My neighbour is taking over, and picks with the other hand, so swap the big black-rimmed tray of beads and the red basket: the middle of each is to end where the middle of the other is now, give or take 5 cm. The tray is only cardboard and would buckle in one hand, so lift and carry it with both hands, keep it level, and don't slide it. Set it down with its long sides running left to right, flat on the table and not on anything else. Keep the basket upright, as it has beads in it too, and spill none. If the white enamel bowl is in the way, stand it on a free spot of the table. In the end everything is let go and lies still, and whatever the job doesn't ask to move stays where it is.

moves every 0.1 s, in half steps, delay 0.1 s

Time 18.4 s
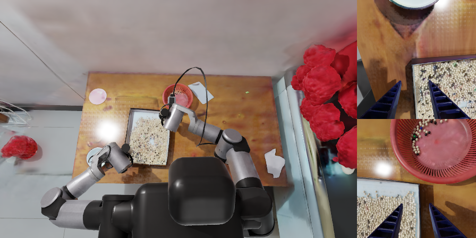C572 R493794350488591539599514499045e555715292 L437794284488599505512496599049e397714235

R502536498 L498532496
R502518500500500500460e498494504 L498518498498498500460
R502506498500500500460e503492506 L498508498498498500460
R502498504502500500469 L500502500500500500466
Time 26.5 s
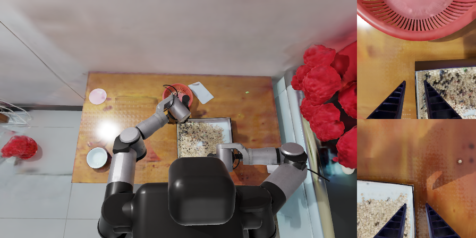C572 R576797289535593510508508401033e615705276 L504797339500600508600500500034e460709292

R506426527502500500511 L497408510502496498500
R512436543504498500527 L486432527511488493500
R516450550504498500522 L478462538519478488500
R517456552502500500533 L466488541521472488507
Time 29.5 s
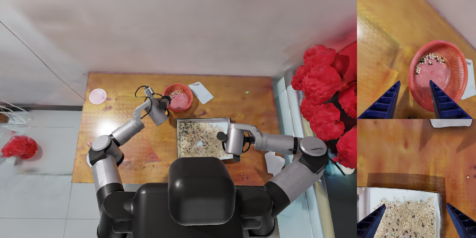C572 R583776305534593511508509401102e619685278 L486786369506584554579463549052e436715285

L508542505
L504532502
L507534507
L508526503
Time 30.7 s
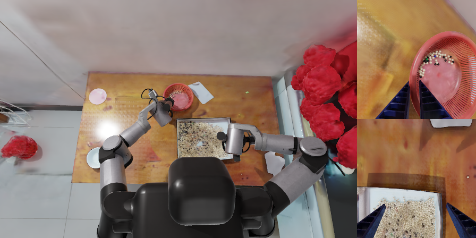C572 R583776305534593511508509401102e619685278 L490797371506584554579463549016e443718286

L500466500
L500456502
L504454502
L504470502
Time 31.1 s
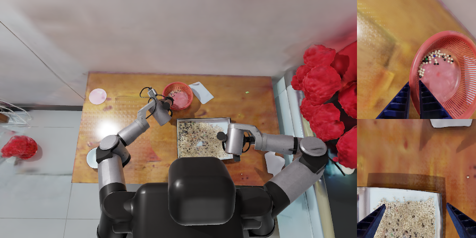C572 R583776305534593511508509401102e619685278 L489791370505584554579464549016e441717286

L506488503e502504498
Le504508496
hold
hold
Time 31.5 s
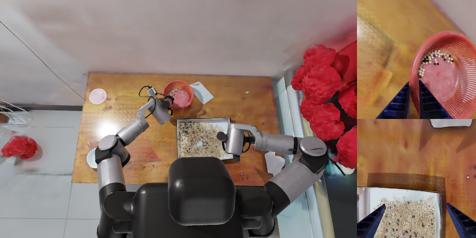C572 R583776305534593511508509401102e619685278 L489789370506584554579463549016e440717286

hold
L484498495500504500490
L467500487500506500490
L448500479500508500490
L446500475500512500490
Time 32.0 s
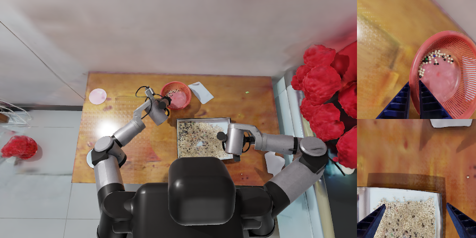C572 R583776305534593511508509401102e619685278 L483789368508584554581463546016e433717283

L442498473500512500490
L442498471500512498490
L445500469500514498490
L445500467500514500490
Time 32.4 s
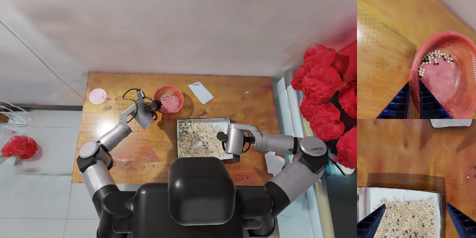C572 R583776305534593511508509401102e619685278 L471789362513584552585463538016e421715277

L449500463500512500490e448496457
L449498461500514498490e450494453
L452500455500514498490
L452498455502512500490
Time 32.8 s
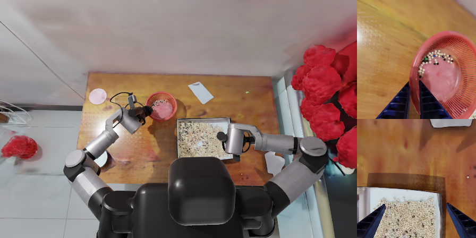C572 R583776305534593511508509401102e619685278 L460789354518584551588463529016e410713268

L460500450500514500490
L461498448500514500490
L465498445500514500490
L469500441500514500490
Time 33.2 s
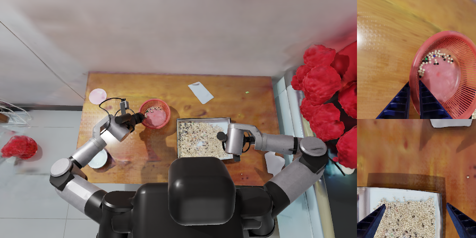C572 R583776305534593511508509401102e619685278 L452789343523584549591464520016e401707259

L473500439500514498490
L475500440500514498490
L480500438500514500490
L483500440500514500490
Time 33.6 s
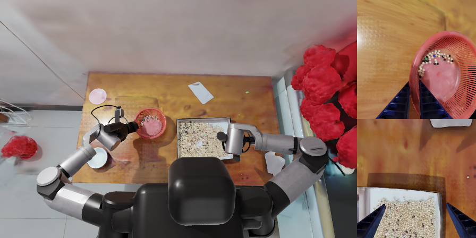C572 R583776305534593511508509401102e619685278 L447789332528584547592463511016e395702252

L492500459500508500490e489488471
L495512469498506500490e494504477
L498518474500506500490
L496520476500504500490
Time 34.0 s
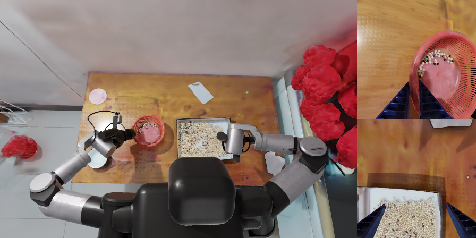C572 R583776305534593511508509401102e619685278 L445791323531584544593463505016e392699246

L498516480
L497516490
L498516496
L500514500
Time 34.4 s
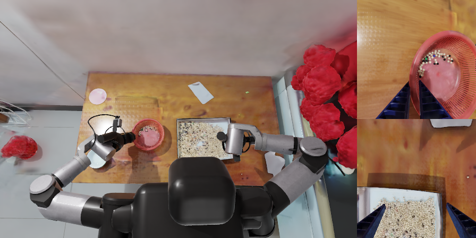C572 R583776305534593511508509401102e619685278 L444794321532584544593463504016e392699245

L500512500
L500512500
L500512500
L500512500
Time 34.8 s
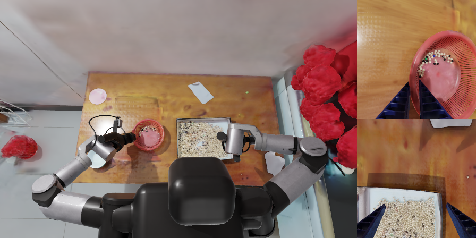C572 R583776305534593511508509401102e619685278 L444797321532584544593463504016e392701245

L500508500
L500504498
hold
L498502498
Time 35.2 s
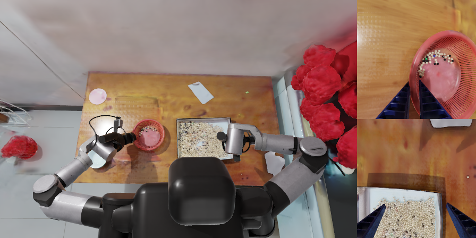C572 R583776305534593511508509401102e619685278 L444797321532584544593463504016e393702245

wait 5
L498502498500502500531
L500502498500502500531
L500500502500500500525
L502498504500500500507
L502498502
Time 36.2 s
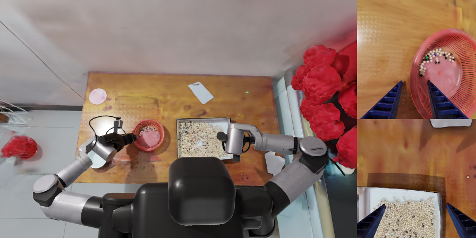C572 R583776305534593511508509401102e619685278 L444798321532584544593463503046e393702245

hold
hold
L496484502
L488468501
L476442502502500500506
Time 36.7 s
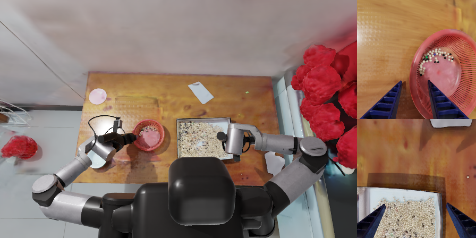C572 R583776305534593511508509401102e619685278 L443795321532584543593463504046e392698244

L472426499502500500506
L468422499500502500537
L468424499500502500535
L472440503502500502540
